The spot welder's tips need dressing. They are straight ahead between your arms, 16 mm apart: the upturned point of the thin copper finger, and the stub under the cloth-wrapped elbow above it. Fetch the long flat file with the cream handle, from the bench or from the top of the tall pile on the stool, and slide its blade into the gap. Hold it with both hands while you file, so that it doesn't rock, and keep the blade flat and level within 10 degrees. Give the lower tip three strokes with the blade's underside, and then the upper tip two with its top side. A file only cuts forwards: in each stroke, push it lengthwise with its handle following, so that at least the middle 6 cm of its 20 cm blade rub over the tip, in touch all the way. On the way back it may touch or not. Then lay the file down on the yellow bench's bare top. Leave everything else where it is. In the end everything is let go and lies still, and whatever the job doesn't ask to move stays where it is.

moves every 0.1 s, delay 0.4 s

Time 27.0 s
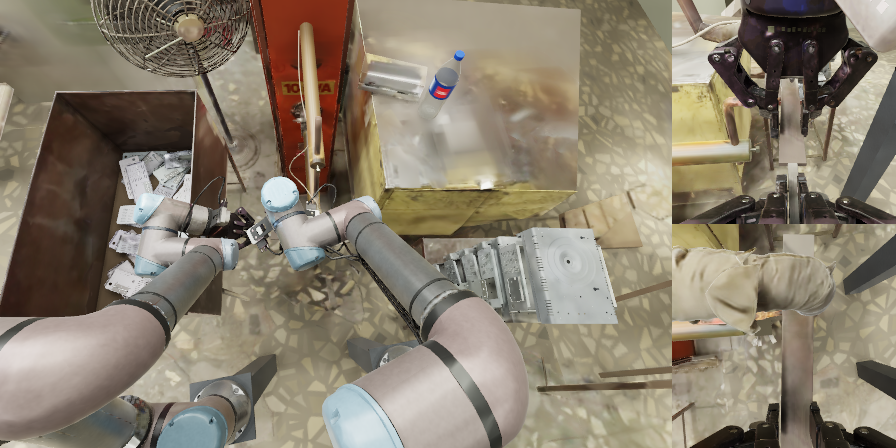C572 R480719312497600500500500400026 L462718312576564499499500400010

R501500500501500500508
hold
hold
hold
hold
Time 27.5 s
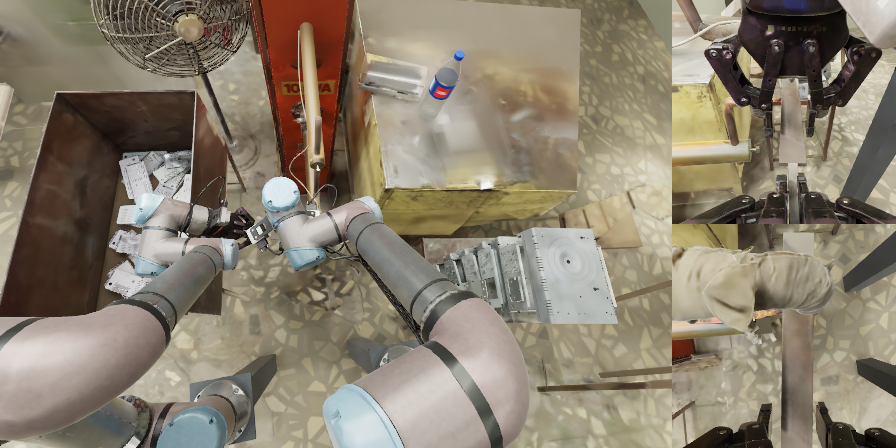C572 R480719312496600500499500400038 L462718312576564499499500400010

hold
hold
hold
R495501500499500497500 L500501500
R490503500499500493500 L500502500500500502490
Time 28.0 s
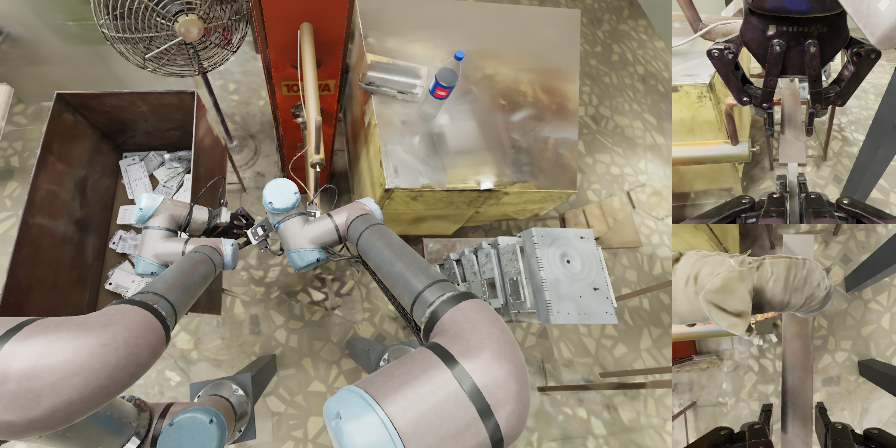C572 R480719312496600500499500400037 L462718312576564499499500400010

R485505500499500490500 L501503500
R482506500500500488500 L501504500500500503490
R481507500500500487500 L501504500500500503490
R480507500500500487500 L501504500500500504490
R483506501500500489500 L501503500500500503490
R485506501500500491500 L501502500500500503490
R490504501500500494500
R493503500500500496500
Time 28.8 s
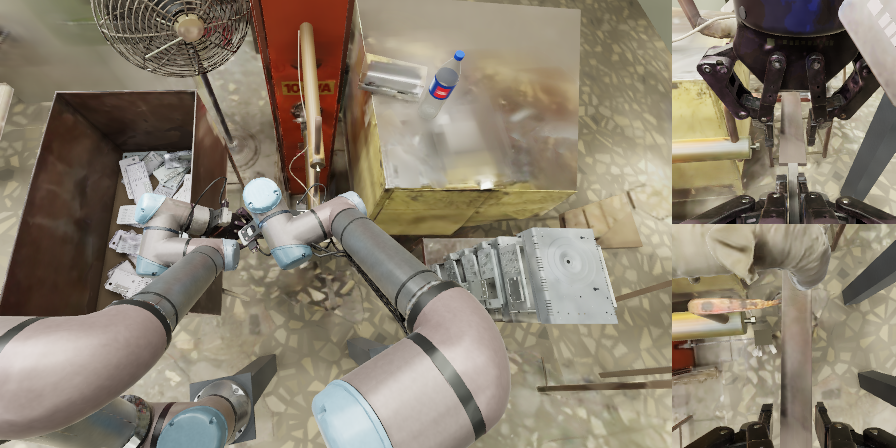C572 R476720312506600500499500400037 L462719312575566499499500400010

R496502500500500498463
R498501500500500499463
R499501500500500499463
hold
R499501500499500500474
